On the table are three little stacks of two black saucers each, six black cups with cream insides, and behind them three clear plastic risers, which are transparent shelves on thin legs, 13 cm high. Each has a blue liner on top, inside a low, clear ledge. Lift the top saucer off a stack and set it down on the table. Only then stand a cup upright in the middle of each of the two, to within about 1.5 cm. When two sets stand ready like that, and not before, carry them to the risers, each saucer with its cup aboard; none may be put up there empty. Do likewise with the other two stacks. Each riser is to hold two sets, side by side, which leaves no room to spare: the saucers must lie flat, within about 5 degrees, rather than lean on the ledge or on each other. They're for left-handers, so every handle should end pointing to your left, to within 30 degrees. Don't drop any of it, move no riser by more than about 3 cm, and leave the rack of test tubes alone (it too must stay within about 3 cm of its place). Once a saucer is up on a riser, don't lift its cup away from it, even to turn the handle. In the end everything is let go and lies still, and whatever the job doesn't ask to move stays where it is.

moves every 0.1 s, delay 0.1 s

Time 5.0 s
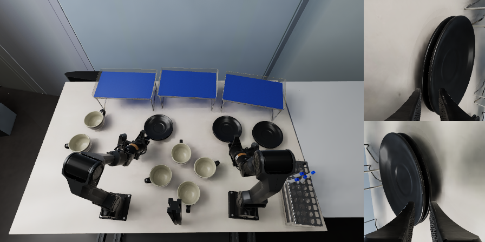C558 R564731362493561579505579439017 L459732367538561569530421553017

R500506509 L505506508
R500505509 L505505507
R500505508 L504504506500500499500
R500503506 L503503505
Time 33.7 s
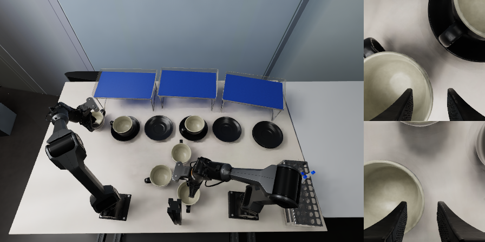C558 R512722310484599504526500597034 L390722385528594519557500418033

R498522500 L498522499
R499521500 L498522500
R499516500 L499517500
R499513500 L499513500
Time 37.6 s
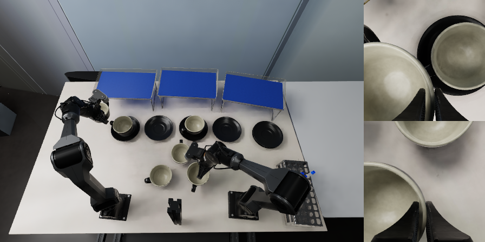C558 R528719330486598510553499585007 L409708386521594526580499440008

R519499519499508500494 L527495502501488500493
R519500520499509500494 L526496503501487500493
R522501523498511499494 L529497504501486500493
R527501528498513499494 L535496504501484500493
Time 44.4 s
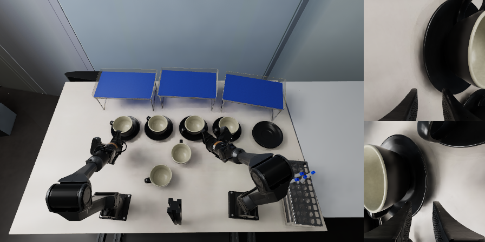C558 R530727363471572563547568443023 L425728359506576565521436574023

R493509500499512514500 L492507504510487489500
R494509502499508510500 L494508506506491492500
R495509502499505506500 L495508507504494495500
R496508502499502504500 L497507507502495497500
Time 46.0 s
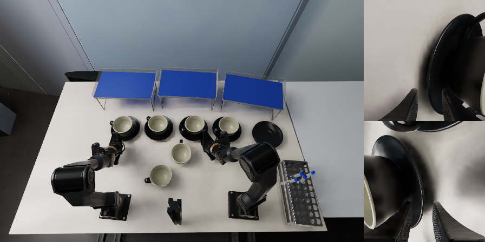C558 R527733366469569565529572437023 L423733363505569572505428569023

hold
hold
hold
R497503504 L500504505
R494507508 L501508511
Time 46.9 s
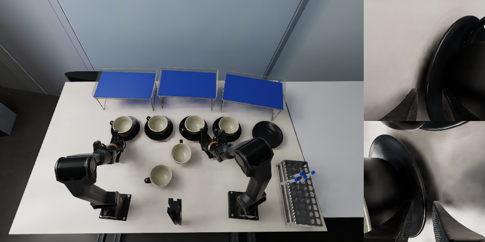C558 R525736370469569565530572437023 L423737368505569572505428569023

R496504505 L502504507
R496503504 L501503505
R497501502501500500477 L501501503501500499477
R498500500501500500477 L501500501501500499477
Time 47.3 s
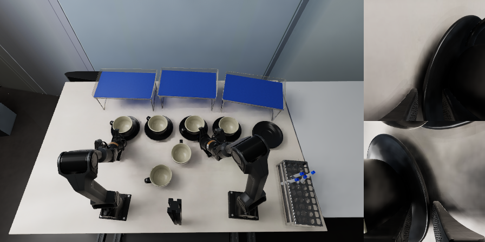C558 R524738372469569565530572437010 L423738370505569572505428569009

R499500499501500500491 L501499501501500500491
R500501498499500499494 L501501499499500499493
R500503496498499498495 L501502498499500500494
R501503496498500498495 L501502498499500499494
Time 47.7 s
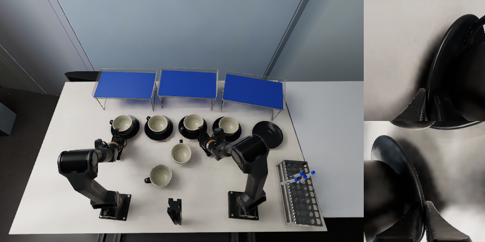C558 R524737373468567567529574439007 L423738370505568573505427568007

R500487498503499501495 L501485499504499499494
R499470499508499503495 L501469501509499499494
R499457499511499505495 L500456500512499499494
R497446503515499506495 L499451500513498498495
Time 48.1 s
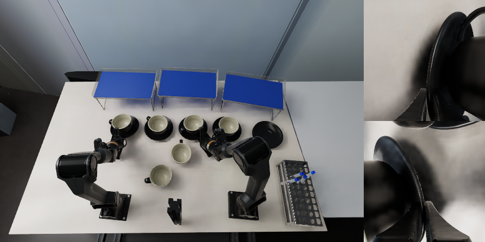C558 R525734370468568566530574439006 L423734368505567574504426567006

R495452509514500507495 L500454508515499499495
R493459515514500507495 L499460516516500500495
R492465518513501508495 L499469517514500500495
R492469517512501507495 L500473516512500500495
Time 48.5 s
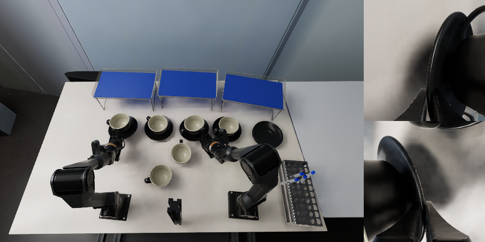C558 R525730368468567567531575441006 L423729366505565576502424565006

R493469517512501507495 L500474515512500501495
R493469518512501507495 L499474516512500501495
R493472516511501507495 L499476515511501501495
R494478514509501506495 L500481512509500500495
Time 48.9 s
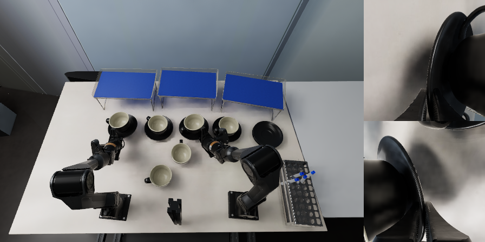C558 R524726369466563570529578444006 L423726368504561579502421561005

R496484511506501504495 L500487509506500500495
R498491507504500502495 L500494504
R500497503
hold
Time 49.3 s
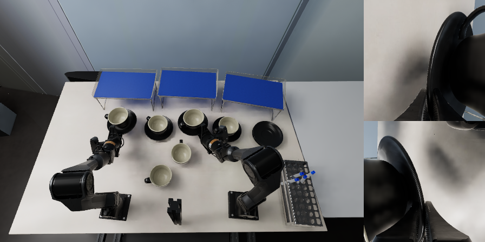C558 R523722372464557574525582449006 L423723370504557582502418557005

hold
R500502499
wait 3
R502483500499501500495 L499482501
R503465501 L499463502
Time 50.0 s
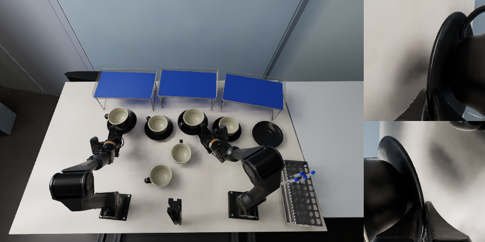C558 R523721372464557574525582449006 L423722370504557582503418557005

R512452505499504500495 L496449510500498501495
R520446510500507500495 L493444517500497501495
R531451514500510500495 L489448526499496501495
R537459515499512500495 L486453532499495500495
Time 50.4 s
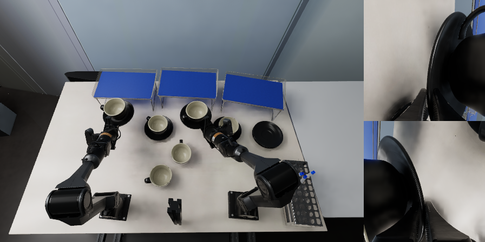C558 R528705375468556576522583448006 L421703376502555583504417555005

R538470515498512501495 L484466535499495500495
R535478515498511500495 L484479537498495499495
R531482514499510500495 L485488535497496499495
R530485516499510500495 L485494536496497499495
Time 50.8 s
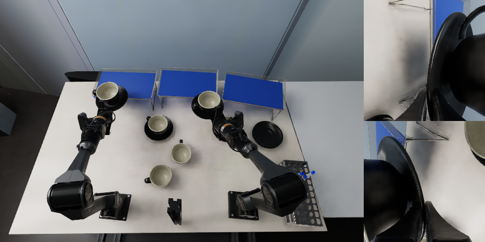C558 R540697381479558579513582444006 L416692389498554584502416554005

R531485518500510501495 L485496538497497500496
R531486519500510500495 L486497539498497500496
R531490520500510500495 L486501540
R532493521499510500495 L485505541499498500496
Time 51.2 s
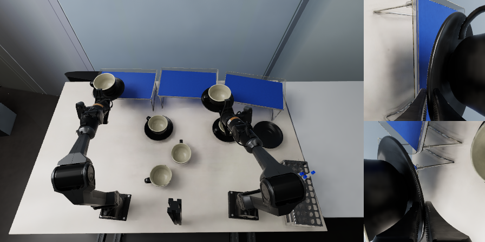C558 R551693387488557582506582444006 L411691402496555583500417555005

R531495521499509500495 L486507539
R533497523499509500495 L489513534500498500495
R534498525499509500495 L491518530
R530498523500508501495 L493518525
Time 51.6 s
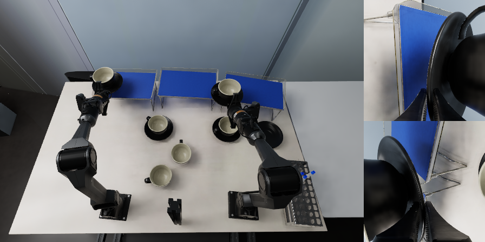C558 R561692395497557582500582443006 L407695414494556583500417556005

R529501525500508501495 L494516518
R529504527500508500495 L495513513
R526505525500507500495 L496509510
R525511525501506500495 L497507507503500501495
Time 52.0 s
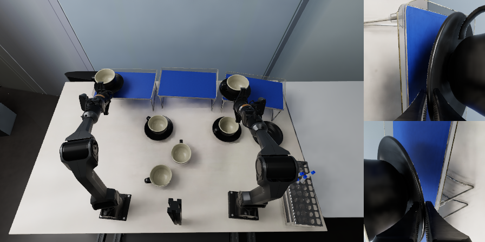C558 R571695403504559581494581442006 L406702418494557582500418557005

R523516526501505500495 L498507505
R516517521502503500495 L498505503
R510517515 L498505501501500501496
R504512509502501500495 L499506499499500500495
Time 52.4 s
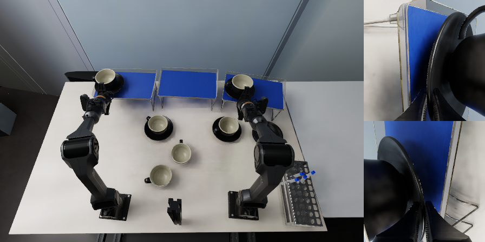C558 R576703410508559580491581442006 L406704419494555583501417555005

R502507506 L499507498
R501504503 L498505499
R500503501501501501495 L499504499
R501504499499501501495 L499503499499500500514
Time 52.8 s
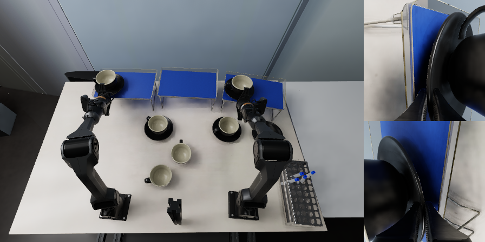C558 R577705411508557581491582443006 L406705419494555583502417556005

R501506498 L499503499499500500512
R500506498 L499503496498499499508
R500506498 L499509490495499499500
R500505498498500500514 L502509481494499498500
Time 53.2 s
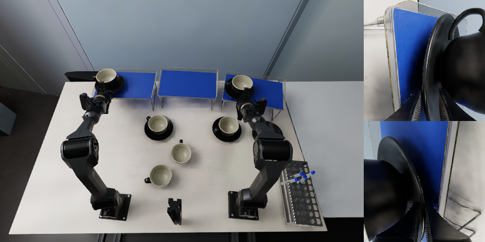C558 R577705411508557582490582444006 L405701420493551586503414551017

R500505498497500500512 L505508472493500498500
R500505495497500500508 L514516463491502498505
R500508490495500500500 L521523458490503498505
R499508489495500500500 L520531464489503498500
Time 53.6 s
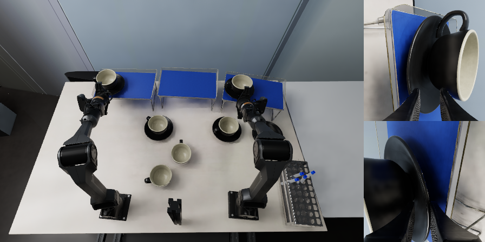C558 R577702412508554584490584446017 L407696413493549587503413549021

R498507482494500500500 L525538464487505498500
R497506475494500501500 L529541463486506499500
R497505472494500501500 L531542462486507499500
R494509465493500501505 L532543460486507499500
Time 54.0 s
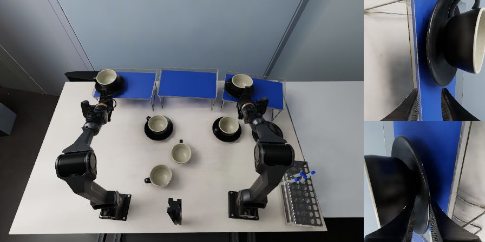C558 R576697409508552585491585449017 L415699404499552586506414551021

R492517459492499501505 L532543459486508499500
R491526455490499501500 L531543460486508499500
R488533452489499501500 L531543460486508500500
R486537451489498501500 L531543459486509500500
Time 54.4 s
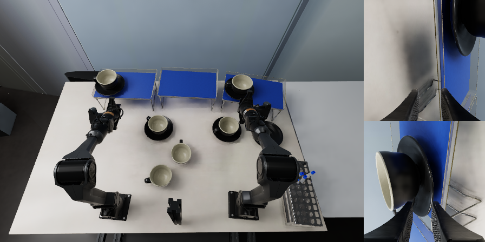C558 R575695398508550586491586450021 L425704395506555583510416554021

R485540451488497500500 L530543459487509500500
R485543452487497500500 L530543458486509500500
R485545452487496500500 L530543458486510501500
R485546452487496500500 L529542458486510501500
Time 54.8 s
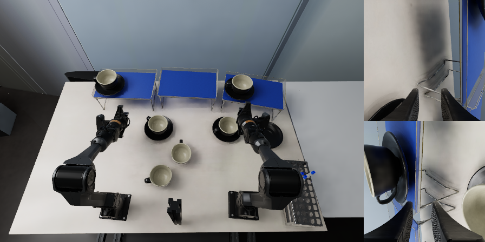C558 R572701386506552585492585448021 L435710387514558580515418556021

R484547452486496501500 L528542458486510502500
R484548452485495500500 L527542458486511502500
R486547454485495500500 L525541459486510503500
R487548454485495500500 L523540460487510503500
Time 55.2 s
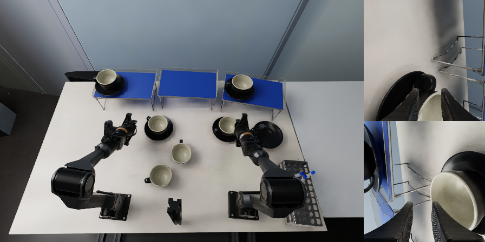C558 R568709374503557582494582444021 L445715378524561576521421557021

R487549454485495500500 L521539460488510504500
R488546460486496499500 L515537465488508503500
R491541466487496499500 L511534469489506503500
R494536472489497499500 L508532472489505502500
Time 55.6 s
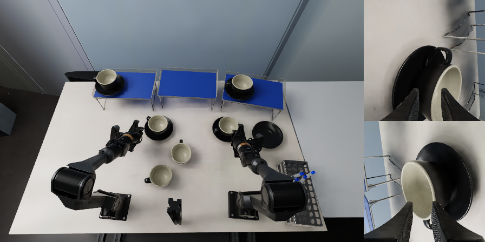C558 R565716366499560580497580440021 L452719372530562573526421556021

R495536474488497499500 L507532473490505503500
R495538475487497498500 L505533474489505503500
R495538476487497498500 L505535474489505504500
R496538478487498498500 L504537476488504504500
